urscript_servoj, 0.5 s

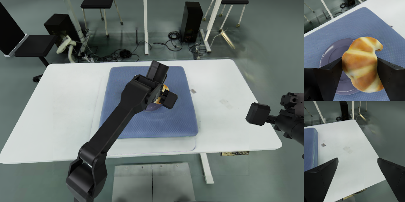R joints -29 72 85 -52 -10 -8, 317 -393 213, 76 -23 -61, -29 -96 0, 80. L joints -33 120 127 -55 -10 2, 476 -22 132, 65 -20 -74, -45 -88 -15, 56. Camera 87 12 617, 57 -2 -82, -3 -100 1
servoj([-0.5041, 1.2536, 1.4861, -0.9067, -0.1711, -0.1339]) # right
rq_move(19) # right
servoj([-0.5749, 2.0998, 2.2086, -0.9546, -0.1793, 0.0294]) # left
rq_move(89) # left

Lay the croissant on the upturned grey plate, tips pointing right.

rq_move(18) # right
servoj([-0.5347, 2.0893, 2.0555, -0.8100, -0.3795, -0.2136]) # left
rq_move(88) # left
